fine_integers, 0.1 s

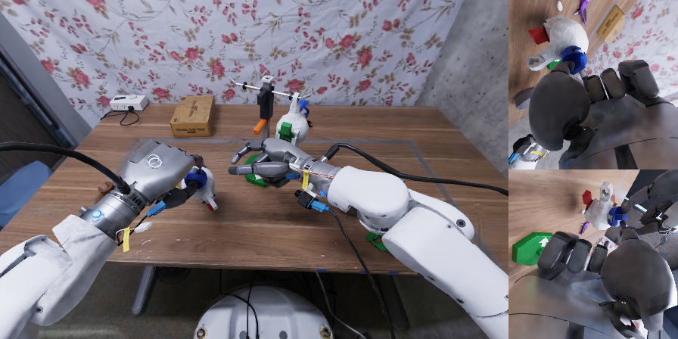R 447 75 194, -8 94 -33, -94 4 33, 29, tips -40 -141 235, -39 -179 235, -13 -138 139, 5 -143 129, 24 -148 124. L 436 160 170, 57 -6 -82, 81 -10 58, 11, tips -51 157 221, -51 176 222, -25 148 130, -6 152 122, 12 163 111. Camera 111 24 538, 69 1 -73, 0 -100 -1
44745,7478,19395,-13068,17164,12849,2932,-4044,-14097,23549,-3918,-17887,23510,-1278,-13831,13922,505,-14338,12927,2419,-14842,12353,43581,16050,16982,19704,17417,5644,1052,-5147,15748,22075,-5135,17628,22187,-2487,14776,12997,-578,15220,12229,1250,16275,11099

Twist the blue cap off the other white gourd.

42893,5505,18595,-15265,14840,10573,3238,-4004,-14183,23524,-3894,-17816,23488,-1281,-13836,13915,504,-14340,12925,2419,-14842,12353,44746,15299,17493,21266,17496,1368,0,-5149,15742,22078,-5122,17601,22176,-2487,14777,12997,-577,15220,12230,1250,16276,11099
